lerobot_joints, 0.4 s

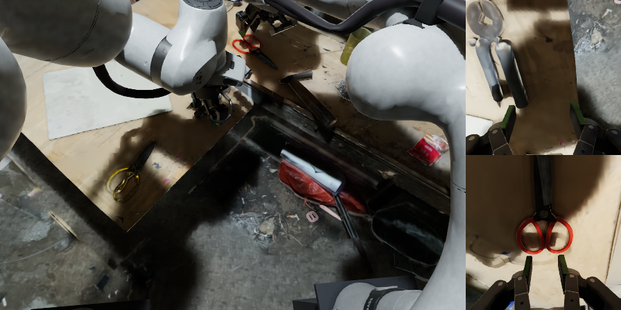R joints 9 54 3 -68 7 134 156, 797 -115 86, 19 18 -96, -54 84 5, 36. L joints -16 27 -12 -119 10 145 22, 516 23 46, 0 0 -100, -82 -57 0, 73. Camera 82 28 695, 43 -9 -90, -8 -99 6
{"right_j1.pos": 9.3, "right_j2.pos": 53.9, "right_j3.pos": 3.2, "right_j4.pos": -68.0, "right_j5.pos": 7.5, "right_j6.pos": 134.4, "right_j7.pos": 155.7, "right_grip.pos": 42, "left_j1.pos": -15.9, "left_j2.pos": 27.3, "left_j3.pos": -12.4, "left_j4.pos": -118.5, "left_j5.pos": 10.0, "left_j6.pos": 144.8, "left_j7.pos": 21.6, "left_grip.pos": 85}

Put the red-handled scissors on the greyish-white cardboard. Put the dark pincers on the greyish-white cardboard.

{"right_j1.pos": 9.9, "right_j2.pos": 55.3, "right_j3.pos": 2.5, "right_j4.pos": -68.3, "right_j5.pos": 8.4, "right_j6.pos": 136.1, "right_j7.pos": 155.0, "right_grip.pos": 42, "left_j1.pos": -12.3, "left_j2.pos": 30.5, "left_j3.pos": -13.5, "left_j4.pos": -116.9, "left_j5.pos": 7.0, "left_j6.pos": 154.9, "left_j7.pos": 23.5, "left_grip.pos": 85}
